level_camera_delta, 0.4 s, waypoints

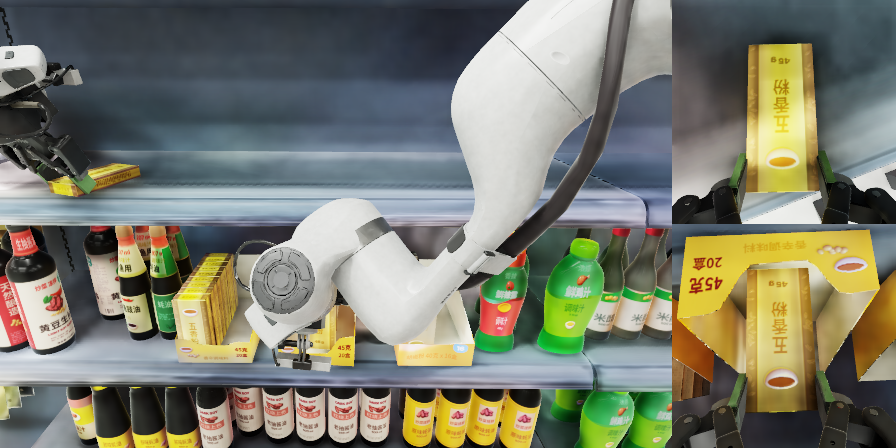R -30 404 638, 7 58 81, -100 0 9, 56. L -426 184 628, 17 85 50, 95 0 -32, 57. Camera 520, 0 37 93, 100 0 0

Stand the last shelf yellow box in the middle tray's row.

R499501501500500500487 L500500500500500500486
